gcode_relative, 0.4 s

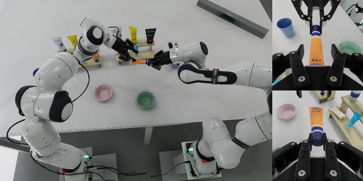R 498 -110 217, 26 73 -63, 94 -33 0, 25. L 521 -23 260, -24 -75 -61, -95 32 -1, 58. Camera -150 1 1143, 45 -1 -89, -7 -100 -2

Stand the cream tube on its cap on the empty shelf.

T1 G91 G1 X-1.8 Y1.4 Z0.8 A0.8 B0.1 C0.4 S0.0
T2 G91 G1 X0.0 Y0.4 Z0.4 A0.3 B-0.3 C0.3 S57.5
